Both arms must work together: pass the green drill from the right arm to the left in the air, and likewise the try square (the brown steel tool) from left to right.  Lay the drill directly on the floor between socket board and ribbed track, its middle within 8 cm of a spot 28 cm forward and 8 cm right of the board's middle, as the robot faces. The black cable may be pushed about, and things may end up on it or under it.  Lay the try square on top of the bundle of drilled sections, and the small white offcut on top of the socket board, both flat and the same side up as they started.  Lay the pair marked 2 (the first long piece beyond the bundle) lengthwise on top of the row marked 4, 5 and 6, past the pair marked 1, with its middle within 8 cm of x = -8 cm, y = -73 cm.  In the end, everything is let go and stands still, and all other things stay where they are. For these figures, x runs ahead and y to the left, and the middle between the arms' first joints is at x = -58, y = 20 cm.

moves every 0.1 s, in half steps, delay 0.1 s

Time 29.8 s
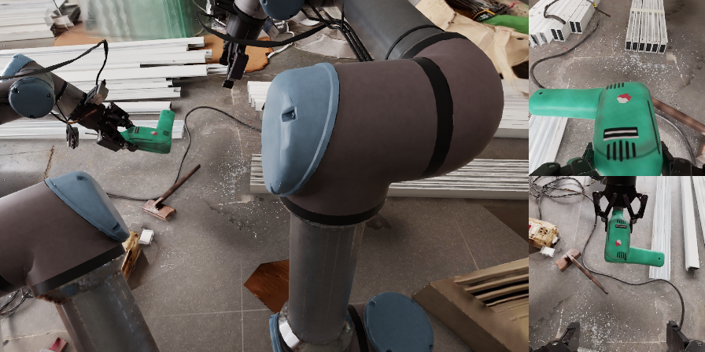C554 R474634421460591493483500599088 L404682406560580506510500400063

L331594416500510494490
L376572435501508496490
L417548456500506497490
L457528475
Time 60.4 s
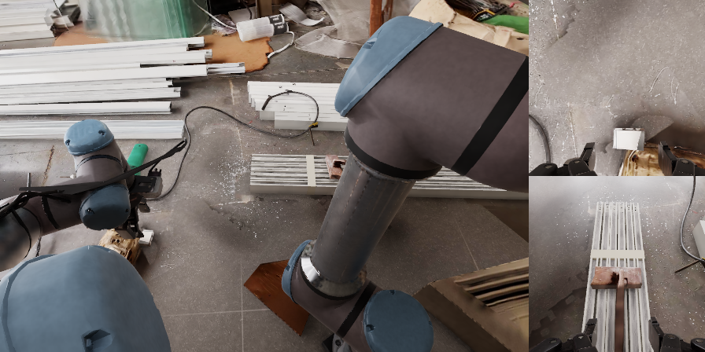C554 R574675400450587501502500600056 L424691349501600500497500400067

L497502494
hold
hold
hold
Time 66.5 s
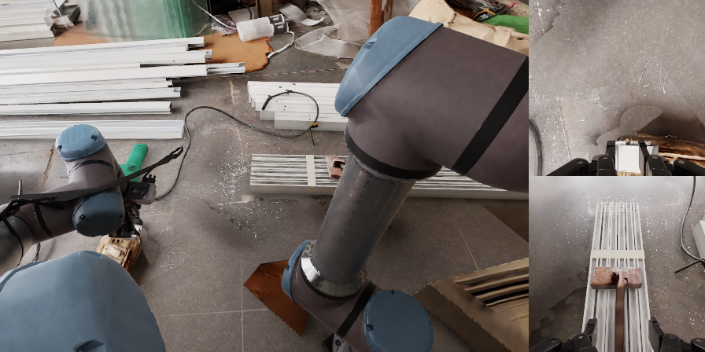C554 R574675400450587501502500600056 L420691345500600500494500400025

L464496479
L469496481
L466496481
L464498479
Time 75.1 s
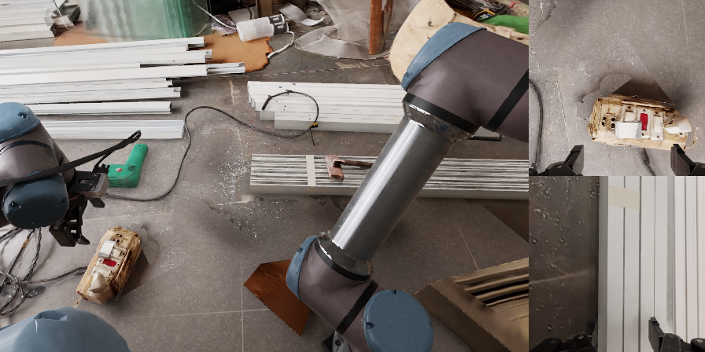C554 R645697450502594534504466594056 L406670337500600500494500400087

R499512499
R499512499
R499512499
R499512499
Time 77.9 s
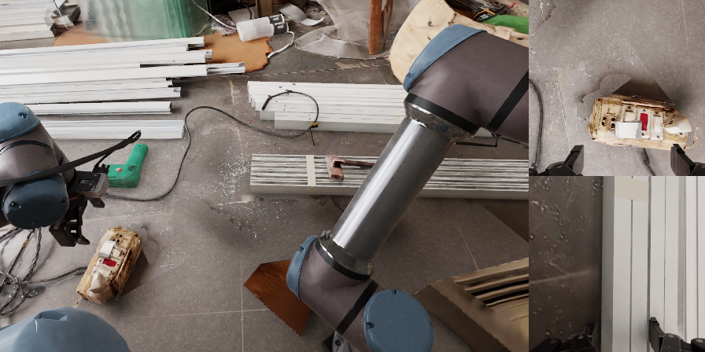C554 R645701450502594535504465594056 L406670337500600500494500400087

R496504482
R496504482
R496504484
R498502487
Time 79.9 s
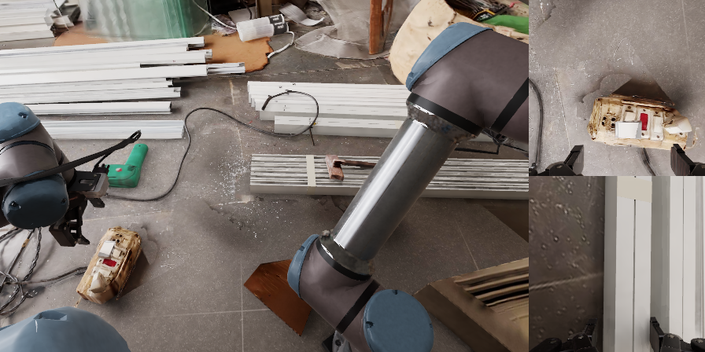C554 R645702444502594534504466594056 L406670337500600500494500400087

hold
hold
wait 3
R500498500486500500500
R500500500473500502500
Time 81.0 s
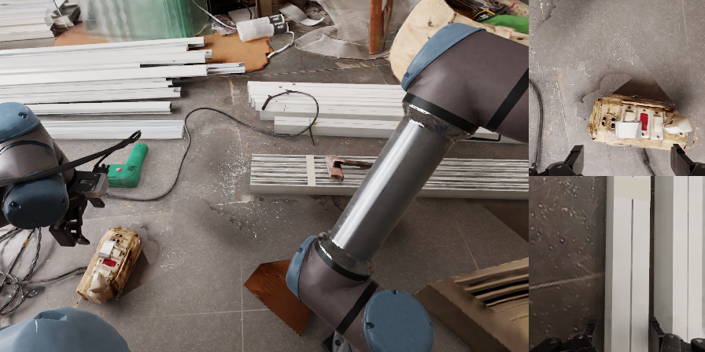C554 R645702444501598517504483598056 L406670337500600500494500400087

R497516503459500502500
R499518501473500502500
R499518501486500500500
R499516501492500500500
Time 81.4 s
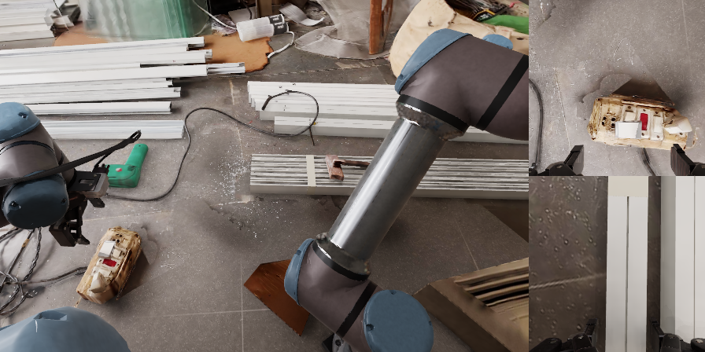C554 R645703444500600502504498600056 L406670337500600500494500400087

R499512501497500500460
R499510501497500500460
R499508501500500500460
R499506501
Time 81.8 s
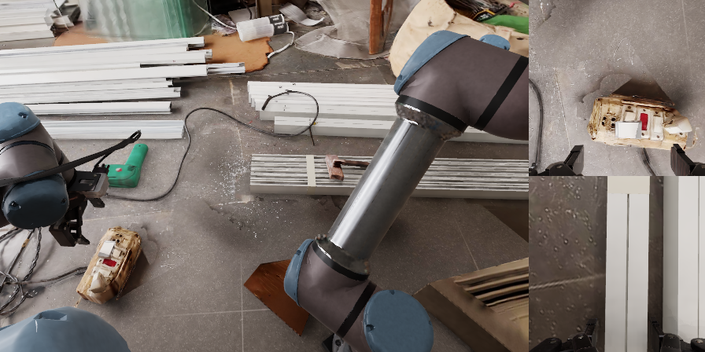C554 R645704444500600500504500600045 L406670337500600500494500400087

R499504501500500500460
R499504501500500500460
R499504501500500500460
R499504501500500500460
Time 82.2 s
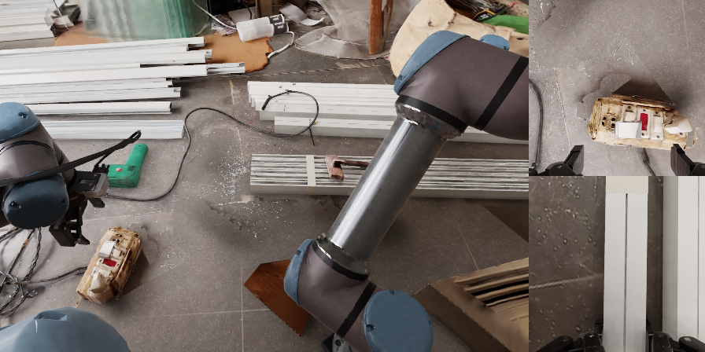C554 R645704445500600500504500600040 L406670337500600500494500400087

R499504501
R500504500
R499504499
R499504499
R499492499
R499480499
R499454499
R499428499
R501406501
R503394503
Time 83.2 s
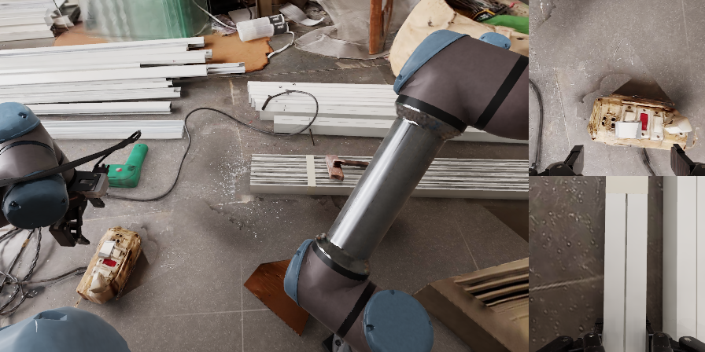C554 R645700444499600500504500600040 L406670337500600500494500400087

R503406503
R503418503
R503440503
R503458503
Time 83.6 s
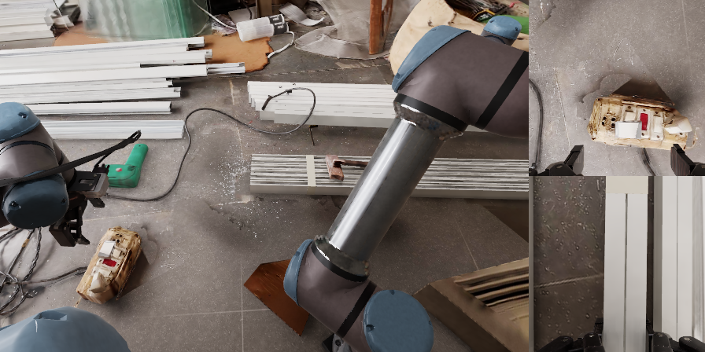C554 R645691444499600500504500600040 L406670337500600500494500400087

R503472503
R503482503
R501488501
R501492501
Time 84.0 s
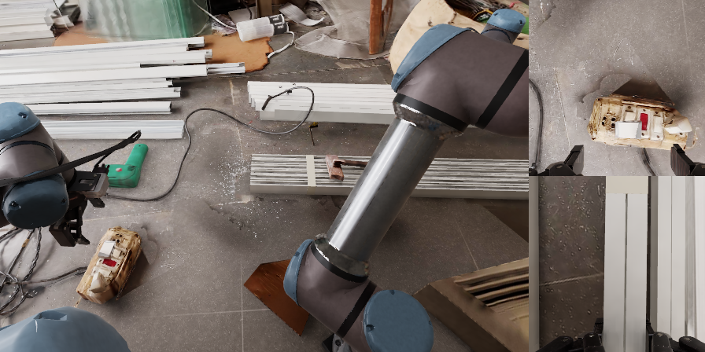C554 R645687444500600500504500600040 L406670337500600500494500400087

hold
hold
hold
R500504500
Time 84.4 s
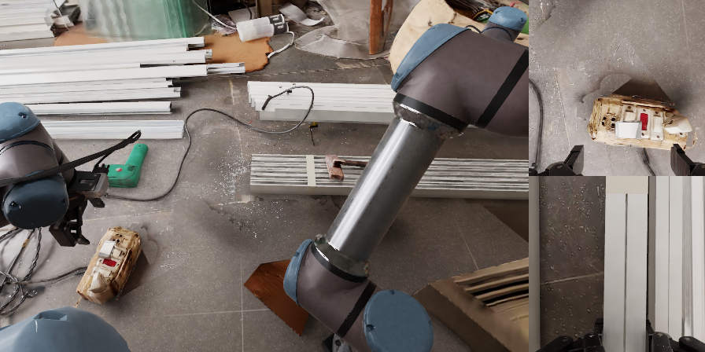C554 R645687445500600501504499600040 L406670337500600500494500400087

R500504500
R499504510
R495502537
R488500575
R474502618
R461502652499498501490
R447504672
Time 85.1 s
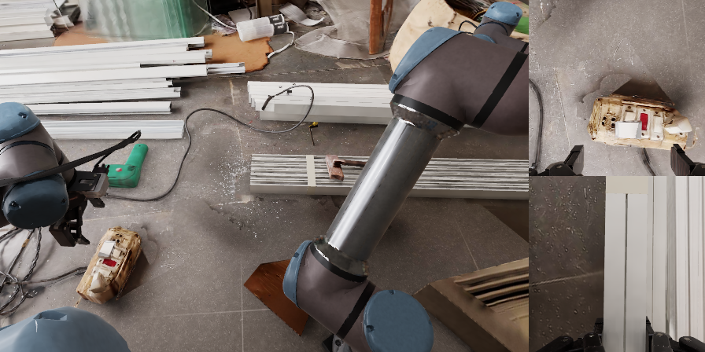C554 R644686455500600501504499600040 L406670337500600500494500400087

R431506676
R423508665
R421510641497498500490
R433510605
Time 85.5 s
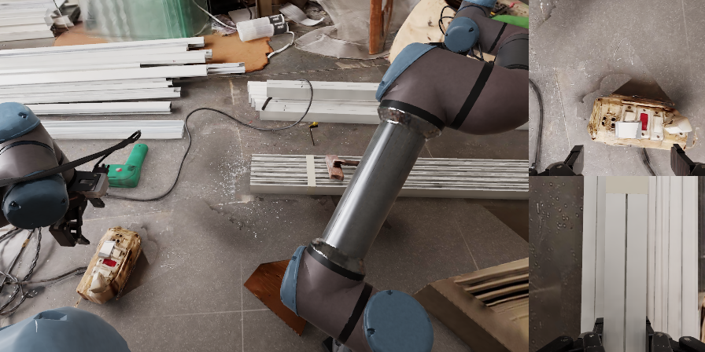C554 R636686475500600500503500600040 L406670337500600500494500400087

R453510568
R471508539
R485506519
R492506509
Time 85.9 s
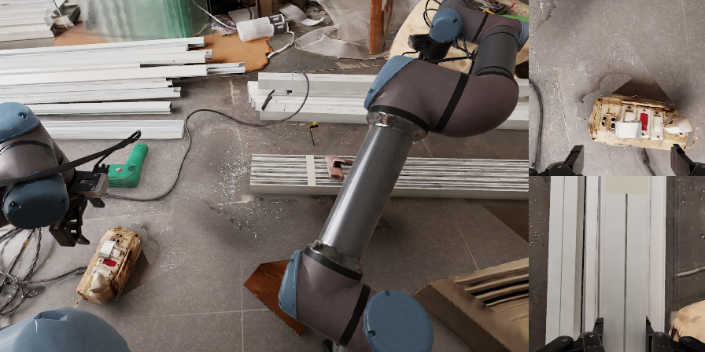C554 R631687484500600500503500600040 L406670337500600500494500400087

R496506501
R497504500
R499504499
hold
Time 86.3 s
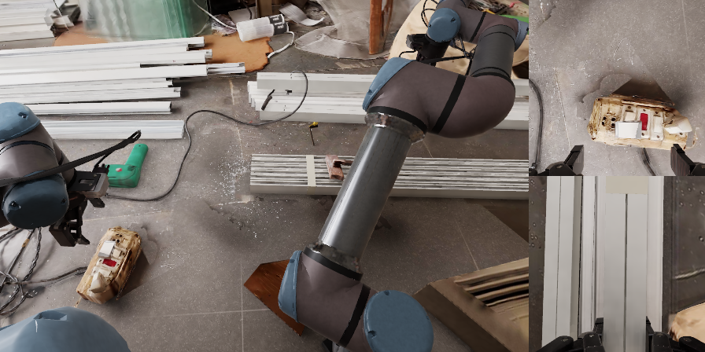C554 R630687484500600499503501600040 L406670337500600500494500400087

hold
R501506499
R501512501
R501518501
R501524501
R501526501
R501526501
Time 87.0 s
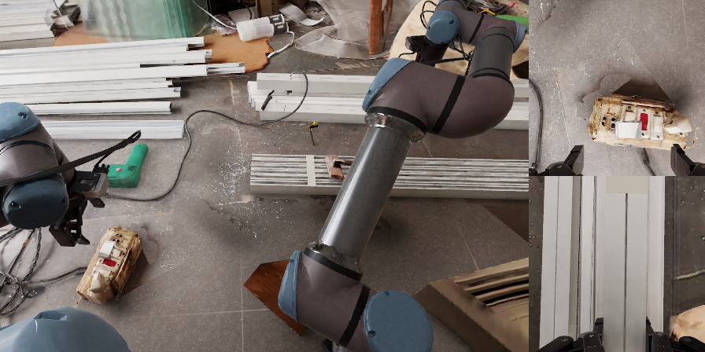C554 R630690484500600499503501600040 L406670337500600500494500400087

R501524501
R501522501
R500518500
R500516500
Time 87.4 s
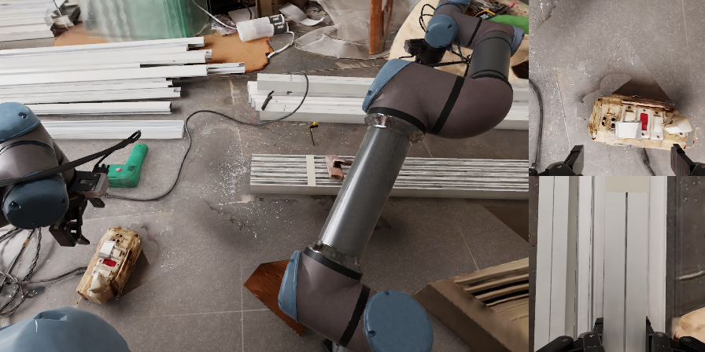C554 R630692484500600499503501600040 L406670337500600500494500400087

R499512499501500501517
R499508499501500501517
R499506499501500501517
R499504499500500500517
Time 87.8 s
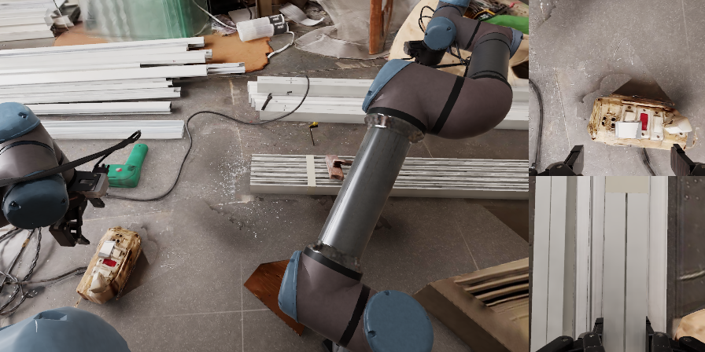C554 R630693485500600500503500600041 L406670337500600500494500400087

R499504499500500500516
hold
hold
hold
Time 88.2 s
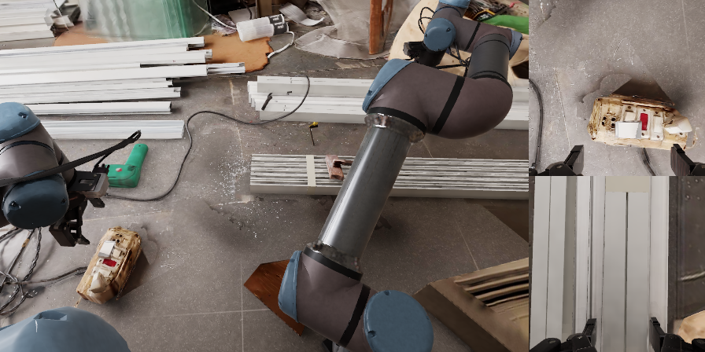C554 R630694484500600500503500600057 L406670337500600500494500400087

hold
hold
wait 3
R500482500500500500531
R500466500500500500531
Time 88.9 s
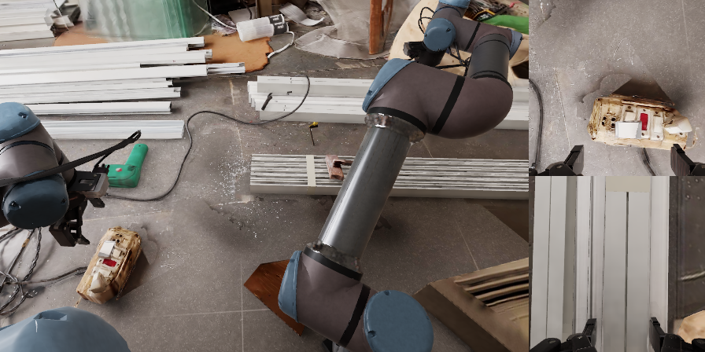C554 R630694484500600500503500600057 L406670337500600500494500400087

R500430500500500500531
R500398500500500500531
R500380500500500500520
R500370500500500500506
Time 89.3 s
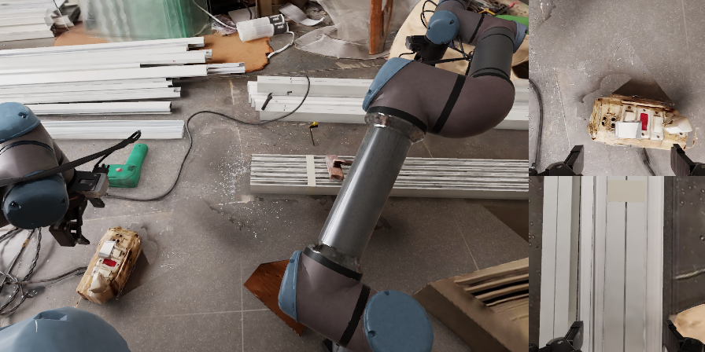C554 R630685484500600500503500600088 L406670337500600500494500400087

R500384500
R500400500
R500430500
R500458500
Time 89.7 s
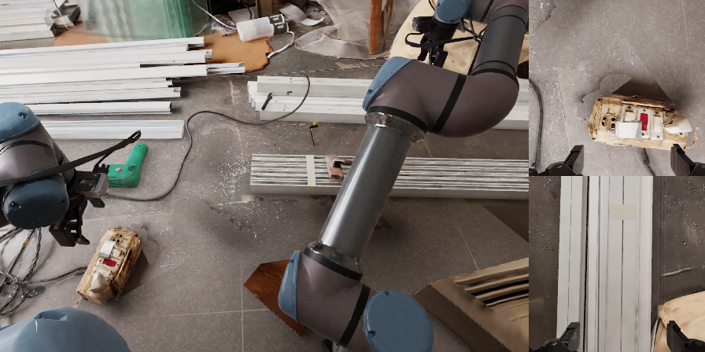C554 R630671484500600500503500600088 L406670337500600500494500400087

R500482500
R500496500
hold
R500504500
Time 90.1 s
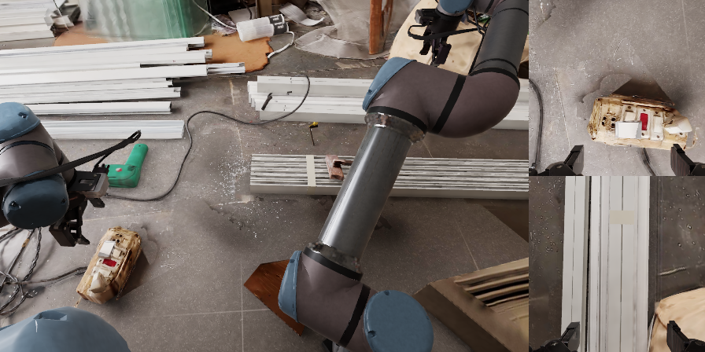C554 R630668484500600500503500600088 L406670337500600500494500400087

R500504500
R500504500
hold
hold
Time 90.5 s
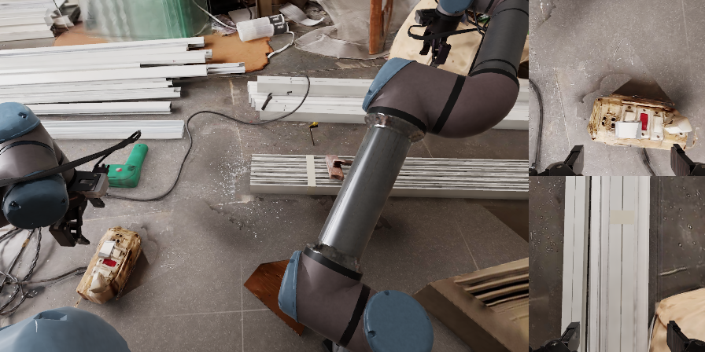C554 R630669484500600500503500600088 L406670337500600500494500400087

hold
hold
hold
hold
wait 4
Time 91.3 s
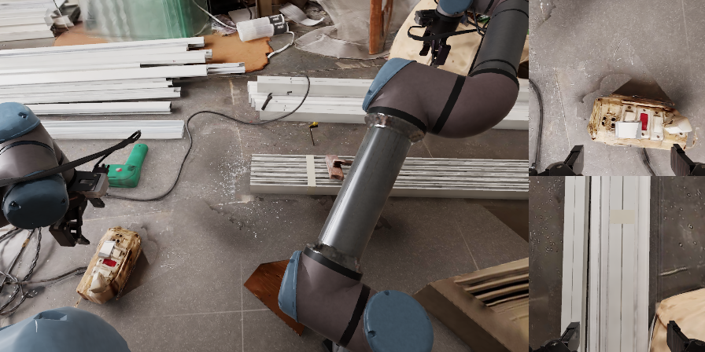C554 R630669484500600500503500600088 L406670337500600500494500400087

hold
hold
hold
hold
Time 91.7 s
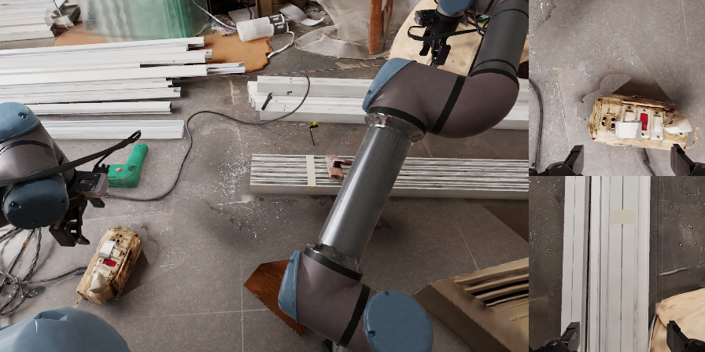C554 R630669484500600500503500600088 L406670337500600500494500400087

done
